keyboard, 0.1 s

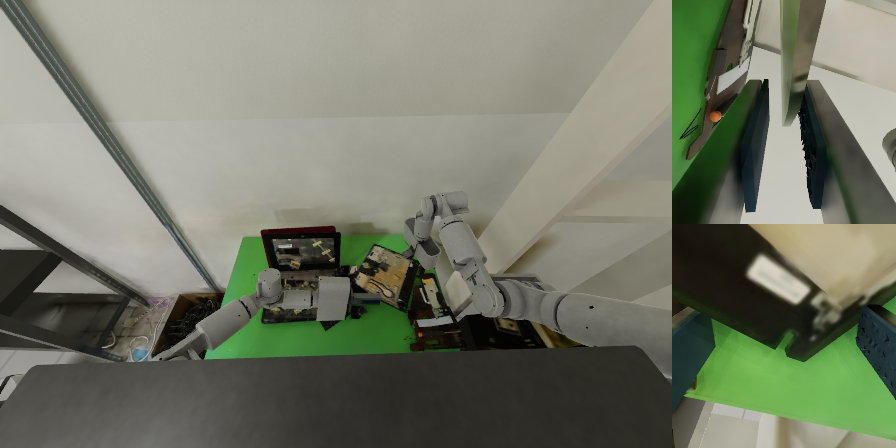R 294 753 465, 16 99 4, -29 1 96, 65. L 113 684 294, 99 13 5, 11 -95 29, 13. Base. Camera 772, -1 75 66, 100 1 0

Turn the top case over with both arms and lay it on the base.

R> d2 r2 w1 z7 L> d1 r1 x13
